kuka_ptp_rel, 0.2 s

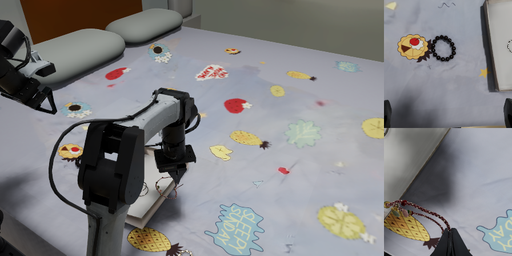R joints 10 114 103 -81 1 -34, 368 -135 390, -1 -2 -100, 71 -71 1, 2. L joints 13 77 97 -84 7 12, 273 245 559, 46 -1 -89, -1 -100 1, 98. Camera -119 -486 976, 70 43 -57, 52 -85 0

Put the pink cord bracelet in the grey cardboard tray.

R: PTP_REL {A1 4.51, A2 -0.45, A3 0.45, A4 -1.27, A5 0.39, A6 -0.44}
R: GRIP(0.3)
